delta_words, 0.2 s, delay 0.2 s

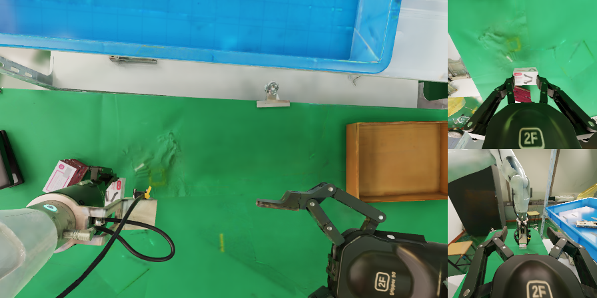R 45 282 -104, -98 11 14, 14 2 99, 97. L -169 608 -94, 1 100 -1, -10 -1 -99, 52. Camera 679, 9 100 -1, 100 -9 0

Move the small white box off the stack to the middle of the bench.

L right 38 down 22 near 13 ccw 5 close 4
